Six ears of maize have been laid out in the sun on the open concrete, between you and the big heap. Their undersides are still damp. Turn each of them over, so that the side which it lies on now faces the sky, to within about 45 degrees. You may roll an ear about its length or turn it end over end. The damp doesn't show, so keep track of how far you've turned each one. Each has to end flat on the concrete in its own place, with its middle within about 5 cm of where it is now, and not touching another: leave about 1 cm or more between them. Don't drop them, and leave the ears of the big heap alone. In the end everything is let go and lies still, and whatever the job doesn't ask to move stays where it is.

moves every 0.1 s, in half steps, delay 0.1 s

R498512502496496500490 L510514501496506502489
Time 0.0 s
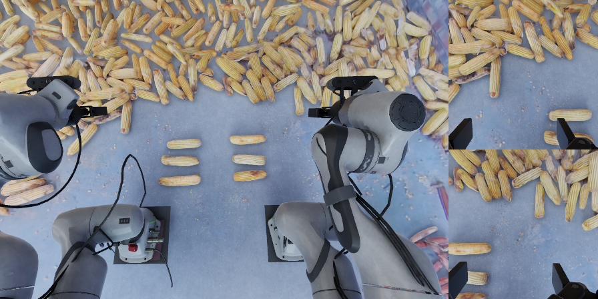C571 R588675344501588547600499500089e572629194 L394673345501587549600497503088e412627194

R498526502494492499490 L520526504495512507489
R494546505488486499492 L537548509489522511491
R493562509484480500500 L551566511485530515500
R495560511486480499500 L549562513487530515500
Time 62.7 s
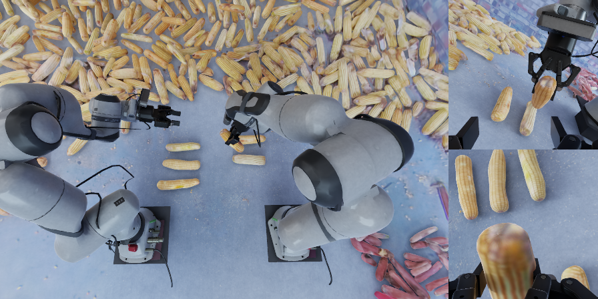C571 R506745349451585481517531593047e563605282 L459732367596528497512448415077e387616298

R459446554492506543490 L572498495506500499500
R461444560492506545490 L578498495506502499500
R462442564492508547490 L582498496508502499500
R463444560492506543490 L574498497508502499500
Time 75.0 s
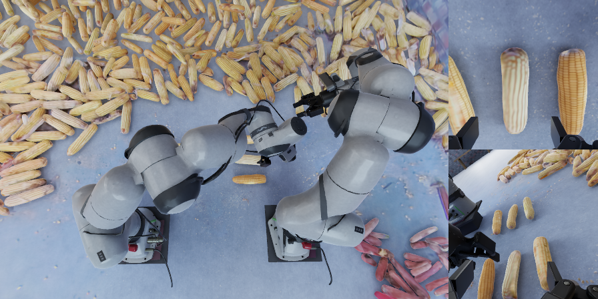C571 R581730374411540479502551586079e595626312 L543762334476597502494501400078e467634286

L493500515
L497500506
hold
hold
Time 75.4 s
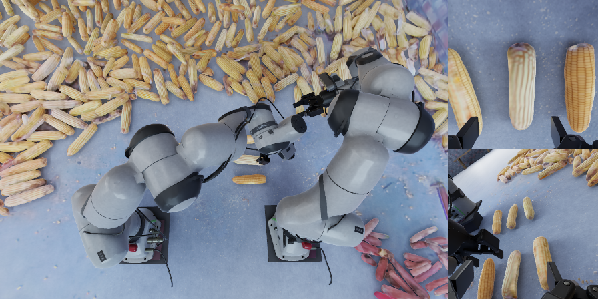C571 R581730374411540479502551586079e595626312 L542762336474597503493501400078e468635287

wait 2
L500530496
L499560494
L499580494500502500500
L504598498
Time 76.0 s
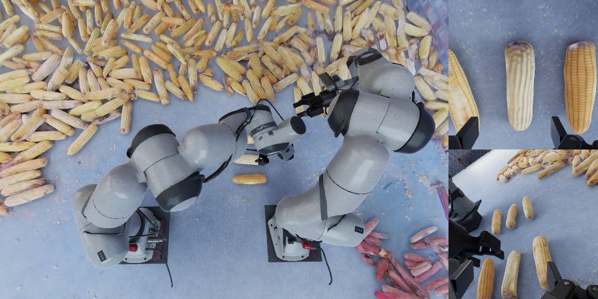C571 R581730374411540479502550586079e595626312 L541767335472596502493500400078e469638288

L508606499
L512592501
L515588505501500494500
L515586507503498494500
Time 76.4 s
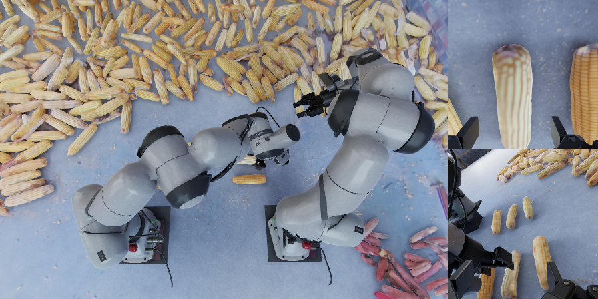C571 R581730374411540479502550586079e595626312 L540781334472596501491499400078e472644290

L517576508503498494500
L515568509503498494500
L515548509503496494460
L513530509503496494460
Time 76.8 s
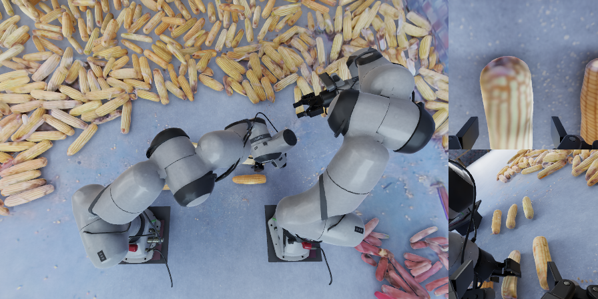C571 R581730374411540479502551586079e595626312 L540791333472596501490498400075e475650291

L513512509503496494460
L513504509505496493460
L511498507504496496460
L508498503504496496460
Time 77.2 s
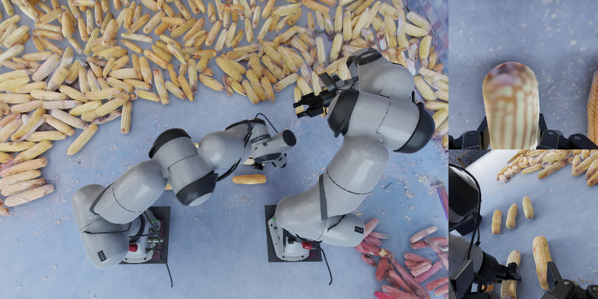C571 R581730374411540479502551586079e594626312 L541792334472596502490499400049e475652292

L496472504501492486460
L486448505498490476460
R498500500 L477422508493486467490
L463396508488482461490
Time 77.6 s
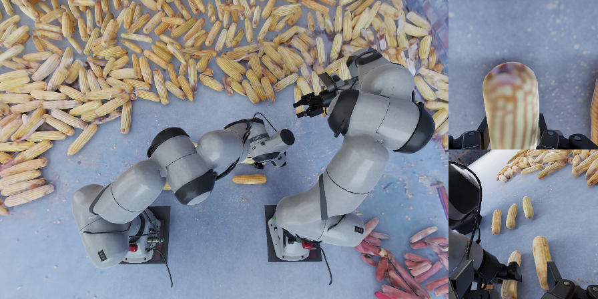C571 R581730374411540479502551586079e594626312 L542790336480598501492500400049e472648293

R496500500 L458394500488484463490
R488500499 L450390505486486459490
R480500500 L446396507486486453490
R482498500 L454420500488488463490
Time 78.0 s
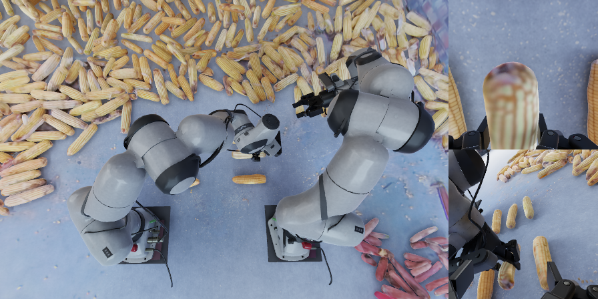C571 R580730374411540479502551586079e594626312 L539778341499600494499494400049e461637298

R468496501 L447424511488486463490
R456494502 L447422517488486459490
R460494502 L461434510491488467490
R448494501 L452428523492488463490
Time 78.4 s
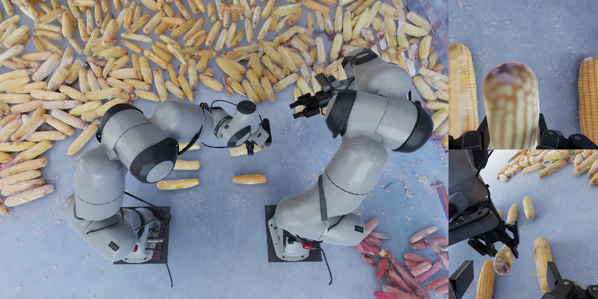C571 R575731374411540478502551586079e592625312 L534769345519597487504486401049e448629302

R440494502 L450424527492486461490
R450494501 L461436518495488466490
R440494500 L452432527495486464490
R432494500 L453430531492484463490
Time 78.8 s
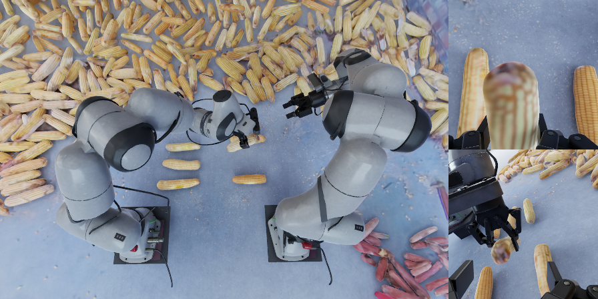C571 R568731374411540478502551586079e589623311 L530761350536592484506480402049e435625306

R446492501 L462442522495486470490
R436492500 L455440530495484466490
R430492499 L453436535492482463490
R416494500 L453428539490480455490
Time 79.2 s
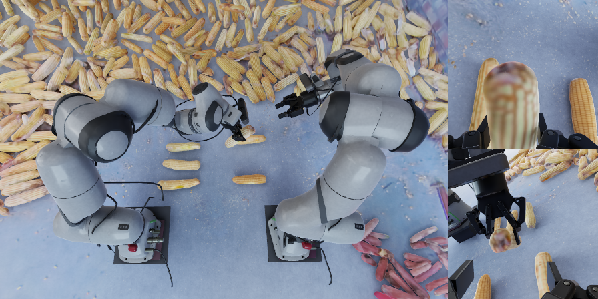C571 R558731374411540478502551586079e586621309 L525752356554582482508474404049e422623309

R405494499 L450428547488480453490
R401494497 L454432547485482451490
R399494497 L462434546483482447490
R432492498 L479454528486486461490
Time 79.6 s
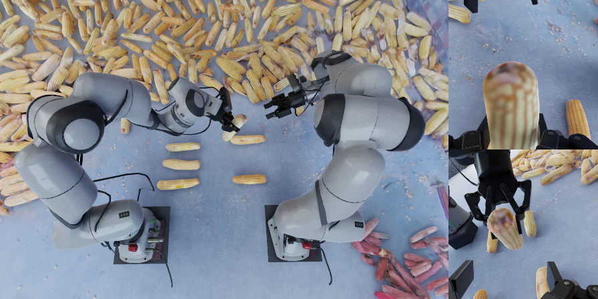C571 R544731374411540478502551586079e582619308 L518741365574566484510467406049e407623311

R432492498 L485456528486486461490
R432492500 L491452529486486459490
R444492501 L498456522487488465490
R440494502 L497454528489488465490
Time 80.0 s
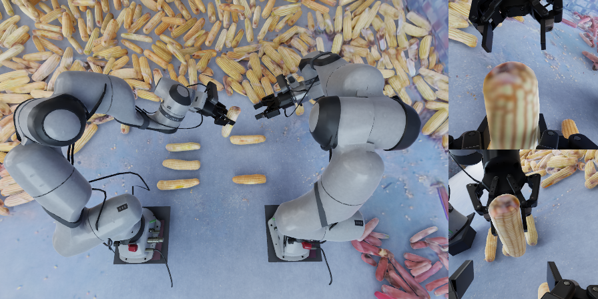C571 R533731373411540478502551586079e579618307 L514736369585551486508460409049e395627314

R444492501 L497458528489488465490
R446492503 L498458526489488467490
R452492503 L500462524489490471490
R458492502 L502466520490492475490
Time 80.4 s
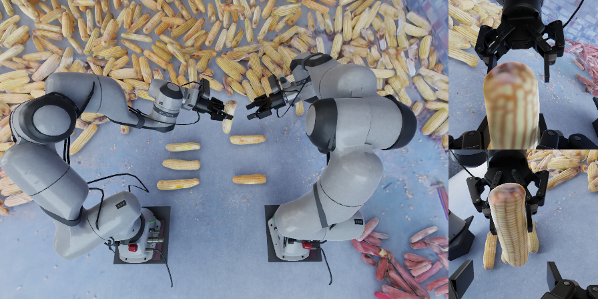C571 R525731373411540478502551586079e576617306 L512731373592538488506456411049e388632316

R466492503 L503468516490492479490
R472494505 L505470514492492483490
R476494504 L505472512493494485490
R478494504 L505474510493494485490
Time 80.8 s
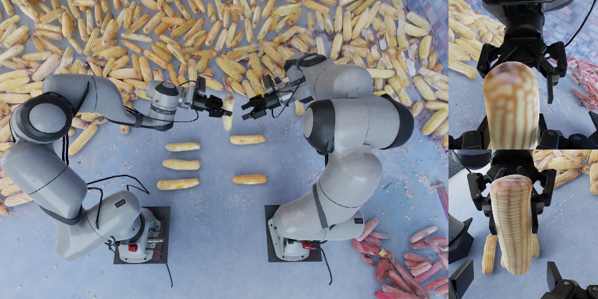C571 R521731373411540478502551586079e575617306 L512729376594531489505453412049e384635317

R478492504 L503474508493494487490
R478492504 L503476508493494487490
R482492504 L503480506495494488490
R488492505 L502484502495496492490
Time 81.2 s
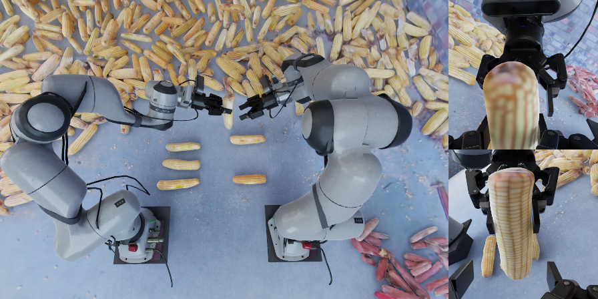C571 R518731373411540478502551586079e574617306 L512727377596527490504452412049e383637317

R492492505 L504486500495496494490
R496492504 L504488498495498494490
R496492504 L504488498495498494490
R496492504 L504488498496498496490
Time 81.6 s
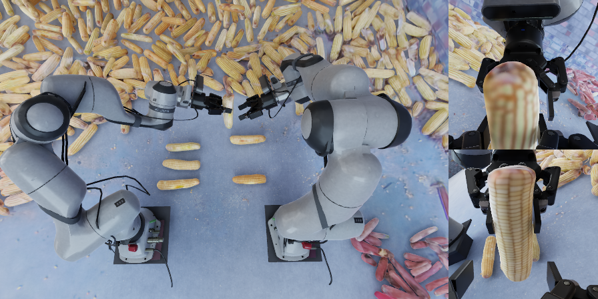C571 R518731373411540478502551586079e574617305 L512726377596525490504451413049e382637318

R496494504 L502492500
R498496502 L500496500
hold
hold
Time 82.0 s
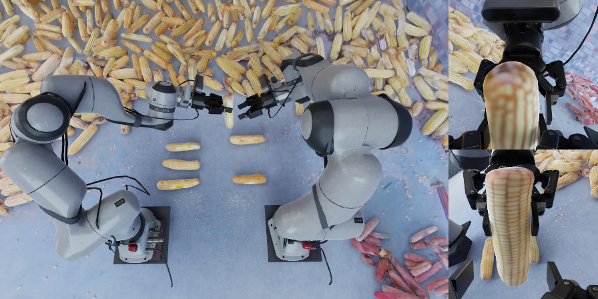C571 R517730373411540479502551586079e574616305 L512725377597524490504450414049e382637318

hold
hold
R478510496
R453520490
R434530484
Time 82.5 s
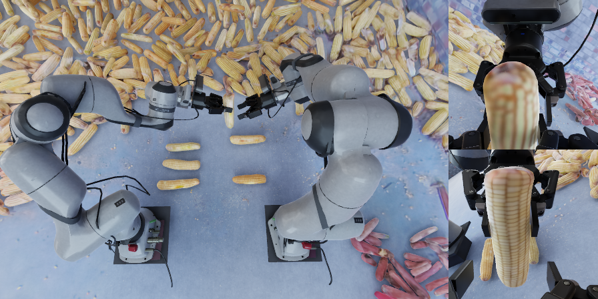C571 R515731373411540480503551586079e573616305 L512725377597523490504450414049e382637317

R424538481
R440534486
R459528492
R484520500502498502460 L500502496
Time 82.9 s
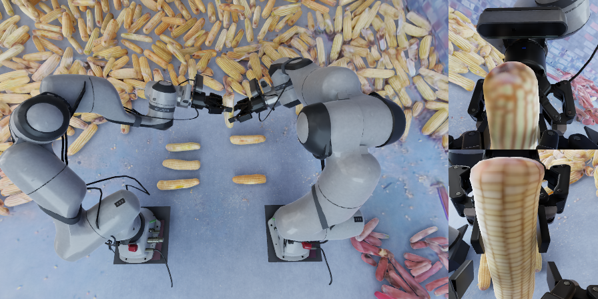C571 R505734370411540479503551586079e571617305 L512724378597524491504450413049e382637317

R498514504502498504460 L500504496
R505512506502498504460 L500504496
R505512506502498504460 L500504496
R503512506502498504460
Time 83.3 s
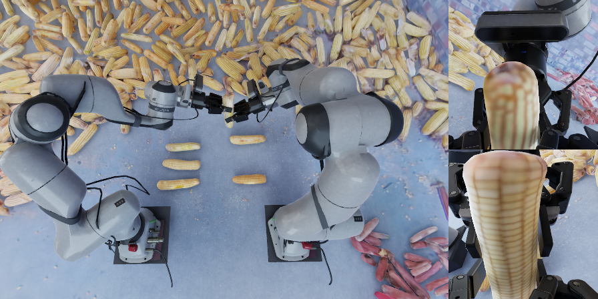C571 R505735370411541480504551586049e571617305 L512725377597524490503450413049e382636317

R500508502502496504460
R504508504502496504460 L494502503500498500529
R507504505502496504460 L490500503500498500529
R518502502504494496490 L476496504500498500529
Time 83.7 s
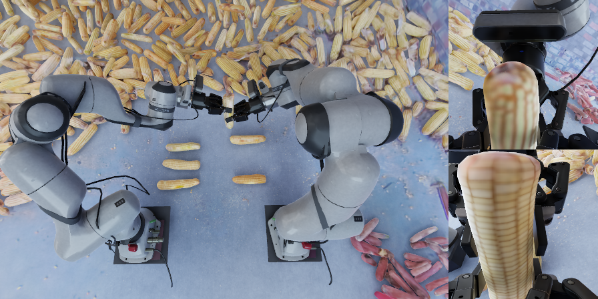C571 R505735370411541480504551586049e571617305 L512725377597524490503450414056e382636317

R528498503505494489490 L462492506500498500521
R538498494508490473490 L446490505500500500512
R541498486510486459490 L436488502
R538502474511486449490 L429500497
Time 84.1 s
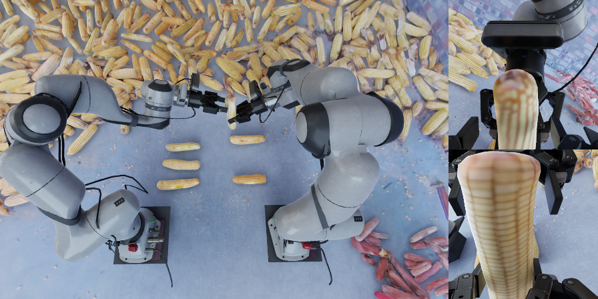C571 R510738370415548478505549587049e570616304 L506722379597523492504450413077e380634315

R532506461513486445490 L429512493
R535516448513486443490 L431522488500506502500
R541526442513488443490 L432526486500508502500
R549538441513488443490 L435526488500508502500
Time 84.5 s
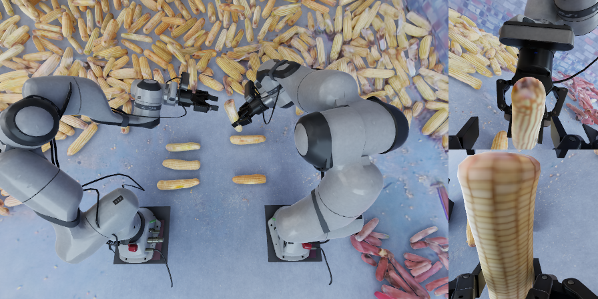C571 R515743365434571476511541591049e567612297 L496723380597522492505450414077e377632312

R553546443513488443490 L437526488500508502500
R555552443513488443490 L439524488500506502500
R555554445513490445490 L441524488500506502500
R541534462510494459490 L459518488502506502500
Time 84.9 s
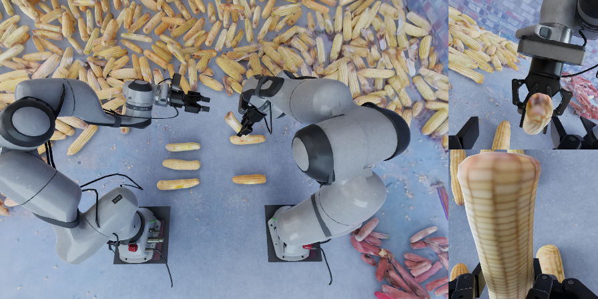C571 R522753357458588476515532594049e565609292 L487726381597522492504449414077e374633310

R541532464512492461490 L460518486502508502500
R547536465512492457490 L460520486502508502500
R538524474511494465490 L469518487502508502500
R537530468513494463490 L465518489502506500500
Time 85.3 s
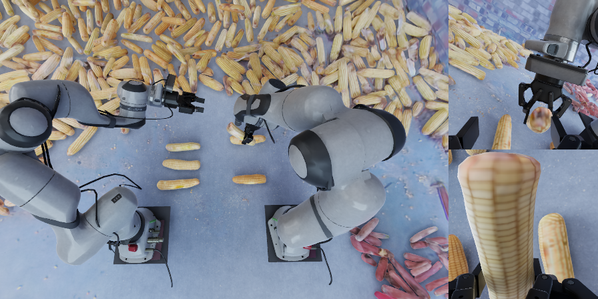C571 R528760351478595478516525595049e562609290 L482727380597522491503449414077e372633309

R543538466514492458490 L463518491502506500500
R536526477511494467490 L471516493502506500500
R535534471511492463490 L469516493504508500500
R540542472512492459490 L467516493504508500500
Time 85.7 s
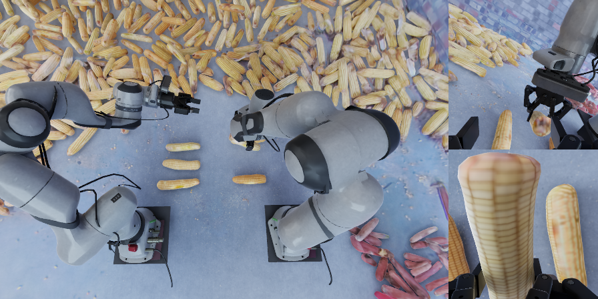C571 R533766345496598482515519597049e559609290 L477729380597522490503449414077e371633308

R545554470515490450490 L465518493504508500500
R541562464515490448490 L465518495502506500500
R535564467515488448490 L467518495502506500500
R530562475517488448490 L473518492502506500500
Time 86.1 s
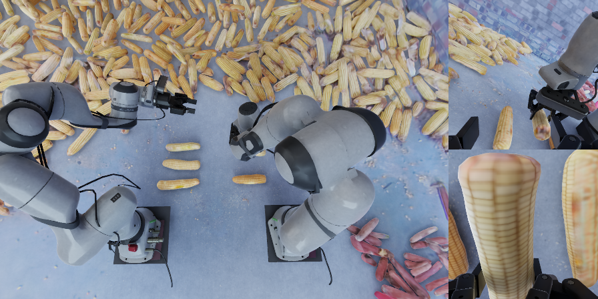C571 R540774338523597487513510599049e552611291 L472730381597522490503449414077e370633307

R523558488516490456490 L477516492504506500500
R518556500515492462490 L481516492504506500500
R505552516510496475490 L487514491504508500500
R498550526508498483490 L491514491502508500500
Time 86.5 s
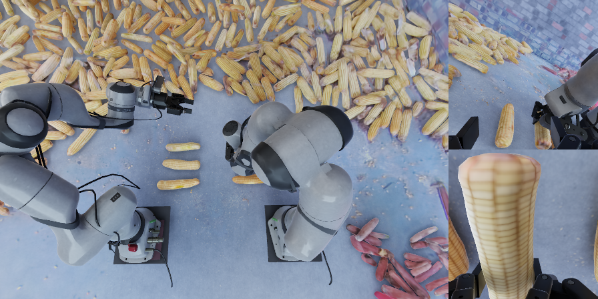C571 R543782332540591493509503600049e542617293 L469730381597522490502449414077e369633307

R499542532507498489490 L495514492502506500500
R499538532507498493490 L497514492502506500500
R499532530506498495490 L497514492502506500500
R498526526506498497490 L497514492502506500500
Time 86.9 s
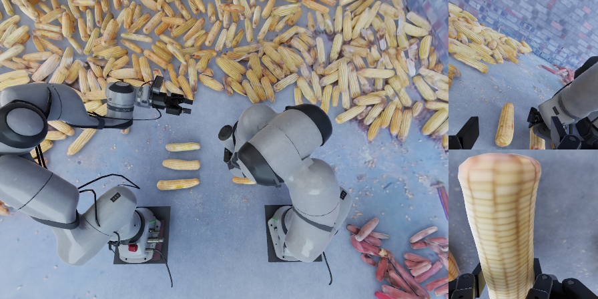C571 R543788333543590494509503600049e536622296 L469730380597522489502450414077e369634307

R498520524506498497490 L499512494
R498516522506500497490 L502508498
R496514522506500499490 L502504502
R496516522506500499490 L502502504
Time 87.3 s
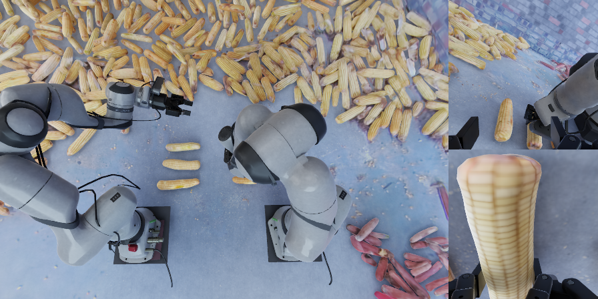C571 R543790333544590494509503600049e535623298 L469732379596523487500450413077e368634307

R496514522506500499521
R496510522506500499521
R496506522506500499521
R498502522506498497514
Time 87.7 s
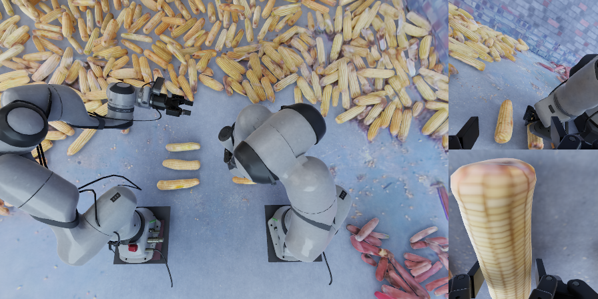C571 R543790334543590494509502600065e535623298 L469732380597522487500450413077e367636308

R486474521506498497505
R472448523
R462422522
R467428515
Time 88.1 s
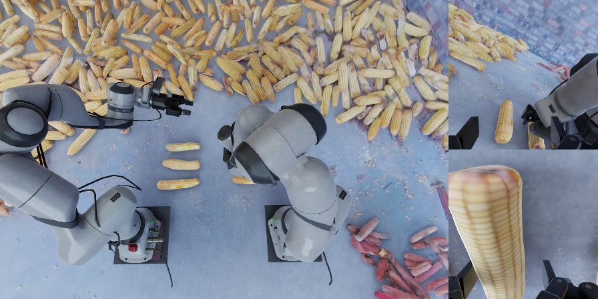C571 R540787335543590495508501600070e536622296 L469732380597522487500450413077e367636308

R473414517504500498510
R484406518502500498510
R489410515500500498508
R481416534500494500500
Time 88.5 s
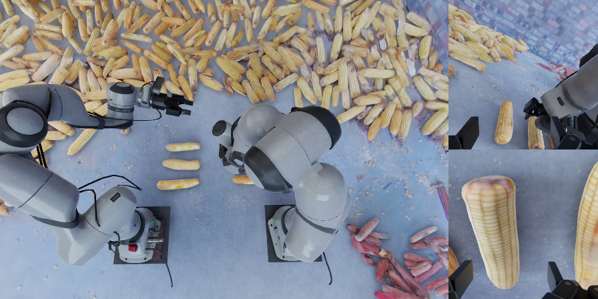C571 R537777338543590497508500600080e541616291 L469732380597521487500450413077e367636308

R470426549498492502500
R465436560498490504500
R461446572498488504500
R461454576498488502500
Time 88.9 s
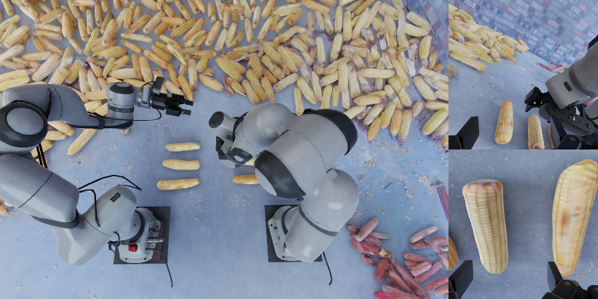C571 R532768345541591499504499600080e545613288 L469732380597521487500450413077e367636308

R465462572498490502500
R470470563498492500500
R475478553498492500500
R480486546498494498500
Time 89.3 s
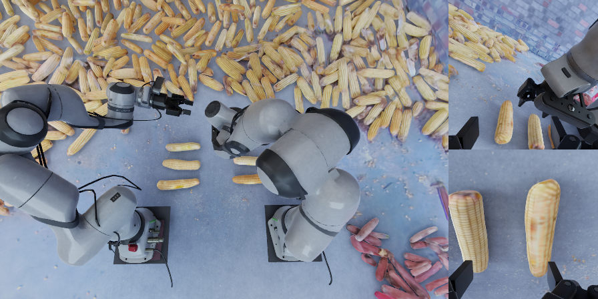C571 R527763354538592502499499600080e545613289 L469732380597521487500450413077e367636308

R484492540496494498500
R485494536496496496500
R487496531
R489496529498496496500
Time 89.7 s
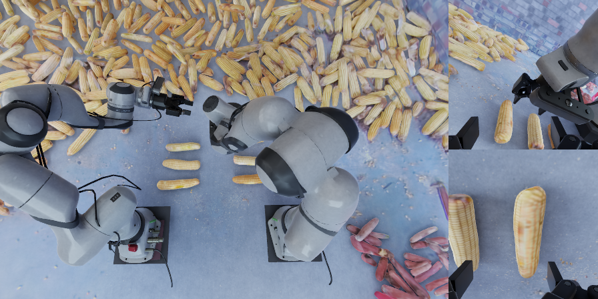C571 R524762358537593502497499600080e545613290 L469732380597522487500450413077e368635308

R489496529
R488496527498496498500
R492496525
R496498520
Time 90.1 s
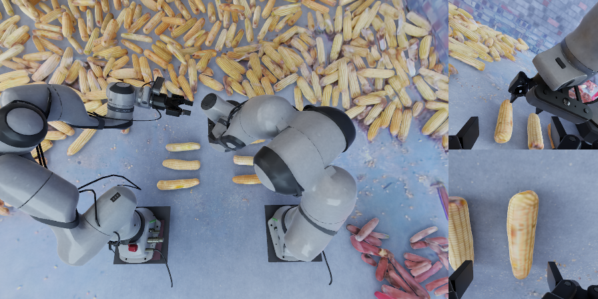C571 R523762360537593503495499600080e544614290 L469732380597522487500450413077e368635308

R498498516
R499500512
R499500510
R499500510
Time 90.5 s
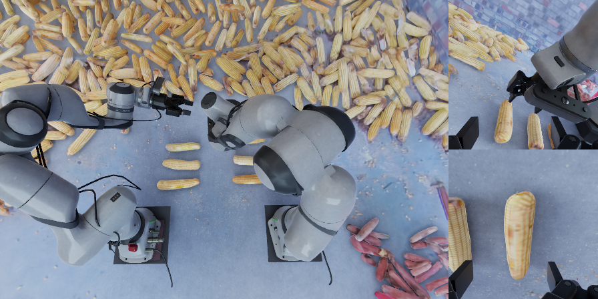C571 R523762361537593503495499600080e544614291 L469732380597522487500450413077e368635308

R499500510
R499500508
R498500504
hold
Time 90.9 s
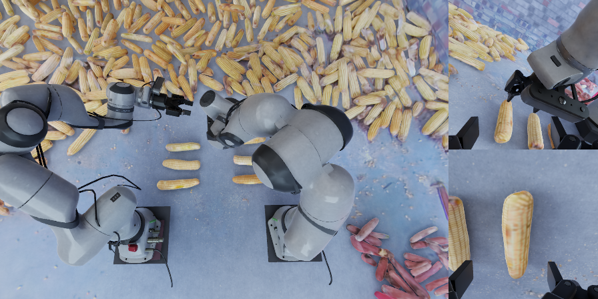C571 R522762362538592502495500600080e544615292 L469732380597522487500450413077e368635308

hold
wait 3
R512526499
R524554500
R534580499500502500500
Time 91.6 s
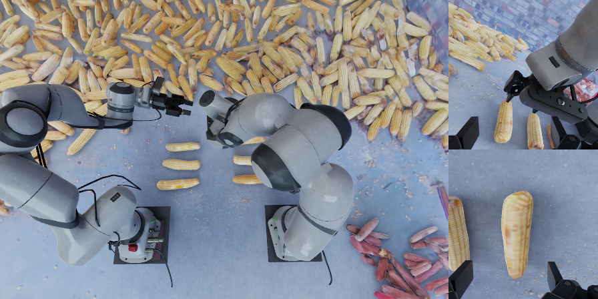C571 R523763362539592501495501600080e543616294 L469732380597522487500450413077e368635308

R536598503
R537606505502502502500
R531594505
R521592508506500501500
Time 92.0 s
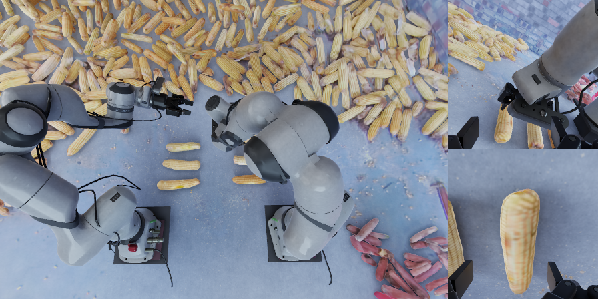C571 R529777361539592498496504600080e539622299 L469732380597522487500450413077e368635308

R511590511508500501500
R503578514508500501500
R500570516508500501500
R498548518508500501460
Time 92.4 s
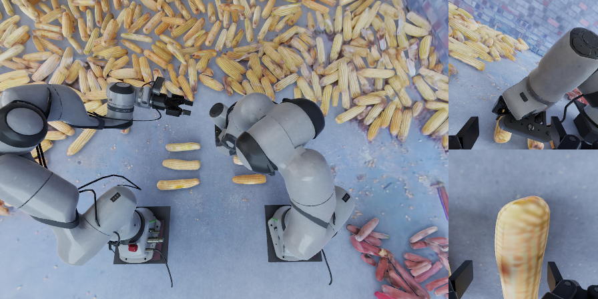C571 R530788360539592498497504600080e535628304 L469732380597522487500450413077e368635308

R498530518508500501460
R498514518508500501460
R500504516508500501460
R501500512508500501460
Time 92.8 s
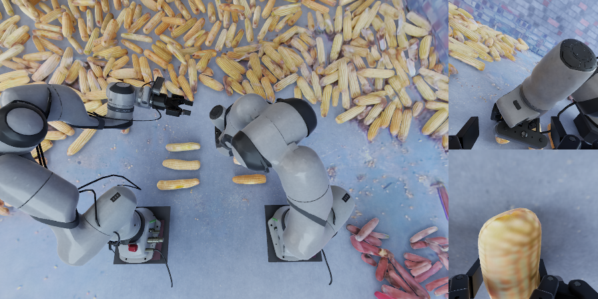C571 R530791361539592498497503600052e534632307 L469732380597522487500450413077e368635308

R503496508506500501460
R497472508503502512460
R493448509500506520460
R485420509497508532490
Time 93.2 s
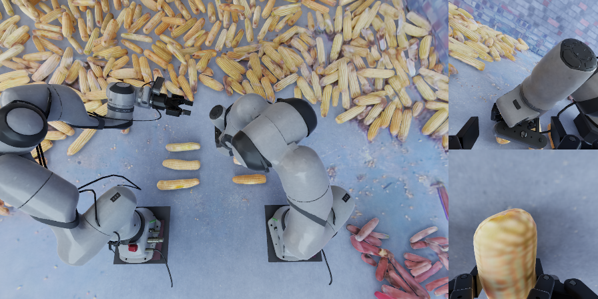C571 R529791362537593499498502600052e536630307 L469732380597522487500450413077e368635308

R480394506492510541490 L502500500
R484394500494508539490
R484394500492508543490 L508500501
R480398496488510547490 L512500501
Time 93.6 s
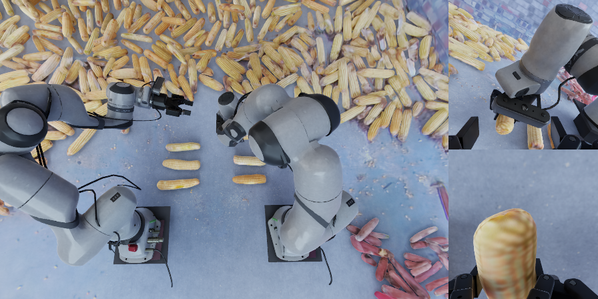C571 R526780366519598493503507600052e547624307 L469732380597522487500450413077e368635308

R474402498487510551490 L524500500
R476402502487510551490 L534502501
R478402506487510551490 L544504500
R476404506485510552490 L552504499
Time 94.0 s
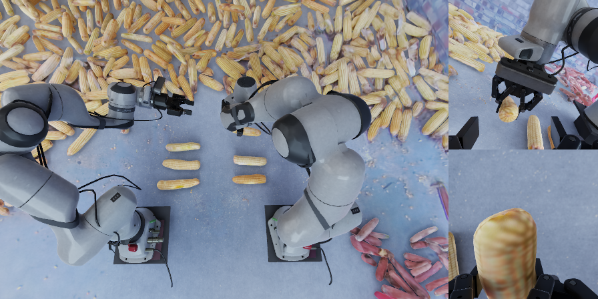C571 R521768369491598485508515598052e559618304 L471731380597522487500450413077e369635308

R475406510485510552490 L556504499
R471406515485510552490 L558504501
R472410521487510551490 L558506501
R472412523487510551490 L560506502
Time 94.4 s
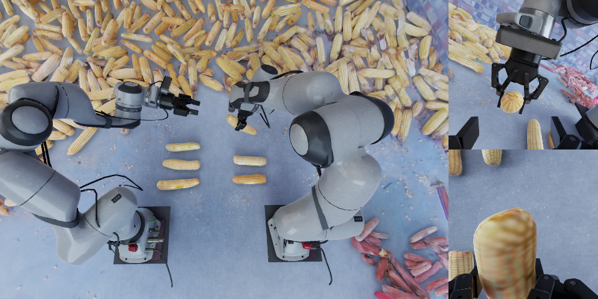C571 R518756372464591479510526596052e568615303 L479731380597522487500450414077e371636311

R474414523487512553490 L560506502
R474416523487512553490 L563504504
R476420524485512554490 L563504504
R476424526485512554490 L565502506
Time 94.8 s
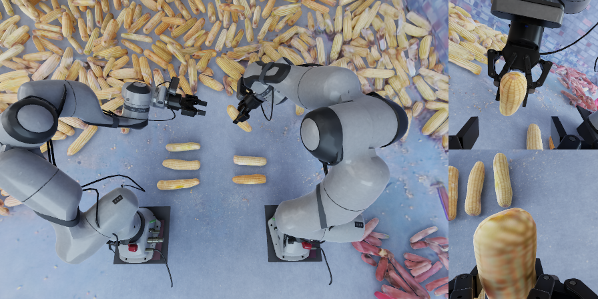C571 R515745375440577477509535593052e574615303 L487732379596523487500449414077e374636313

R479430530485512556490 L565502508
R481436532485512556490 L565502512
R486454523490508541490 L549502513
R488460523491506537490 L545502514
